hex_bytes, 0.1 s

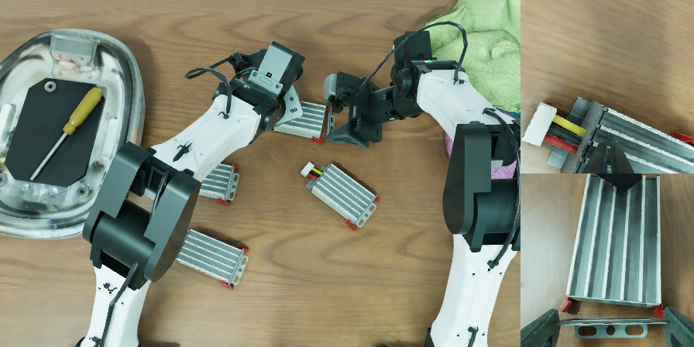R 140 875 412, -70 71 8, 12 1 99, 64. L 38 860 434, 20 86 46, 91 -34 24, 3. Camera 906, 1 94 33, 100 -1 0

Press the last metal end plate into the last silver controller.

7FD7FD7FC80080080072A7FE804801800800800F5A
